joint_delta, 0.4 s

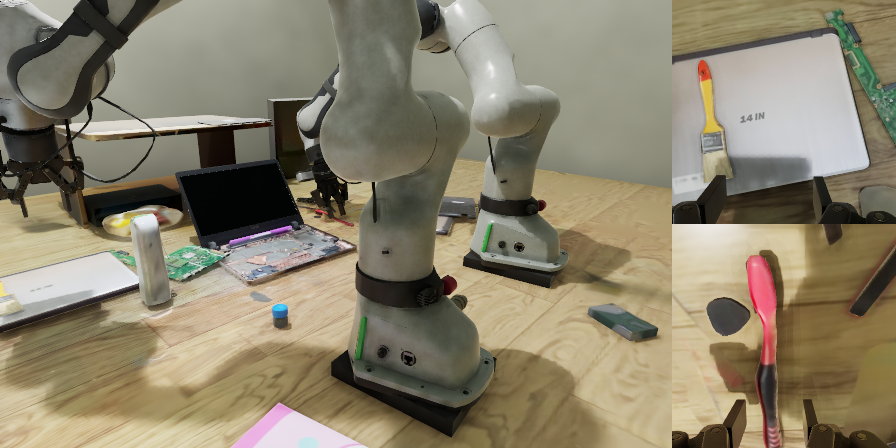R joints -13 39 11 -103 -4 116 11, 525 -271 24, -42 7 -90, -20 -98 1, 44. L joints -5 19 31 -114 -32 139 65, 614 501 207, 29 -10 -95, -33 -95 0, 65. Camera -290 772 437, 58 -74 -32, -79 -62 0

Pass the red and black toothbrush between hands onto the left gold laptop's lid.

R500514498513512508502499 L500500500500500500500499
